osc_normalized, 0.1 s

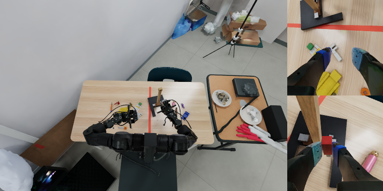R 399 -111 102, 79 29 -54, 41 -91 11, 13. L 252 95 173, 35 -63 -70, -93 -16 -32, 30. Camera -160 24 1328, 46 2 -89, 4 -100 0

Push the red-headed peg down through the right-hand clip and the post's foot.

[0.052, 0.012, 0.006, 0.068, -0.073, -0.051, 1.00, 0.000, 0.000, 0.000, 0.000, 0.000, 0.000, 0.34]
